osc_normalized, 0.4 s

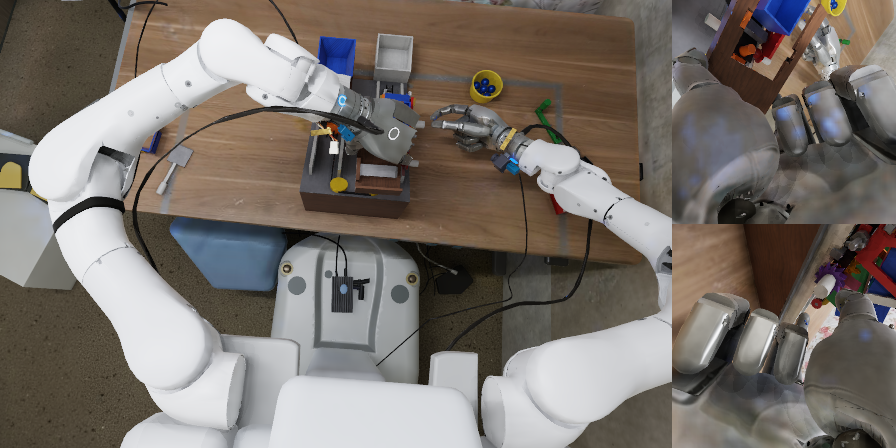R 552 -155 135, -12 96 -25, -68 10 72, 35, tips -63 -138 237, -60 -183 237, -29 -143 139, -8 -144 134, 11 -149 126. L 405 -10 321, 45 3 -89, 0 -100 -3, 80, tips -76 123 221, -78 220 221, -33 153 124, -12 156 120, 8 161 112. Camera 107 43 1037, 20 2 -98, 8 -100 0

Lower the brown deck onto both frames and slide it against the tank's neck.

[0.002, -0.003, 0.000, 0.000, 0.000, 0.000, 0.21, 0.000, 0.000, 0.000, 0.000, 0.000, 0.000, 0.000, 0.000, 0.000, 0.000, 0.000, 0.000, 0.000, 0.000, 0.000, -0.010, -0.126, -0.177, -0.001, 0.004, -0.006, 0.24, 0.000, 0.000, 0.000, 0.000, 0.000, 0.000, 0.000, 0.000, 0.000, 0.000, 0.000, 0.000, 0.000, 0.000, 0.000]
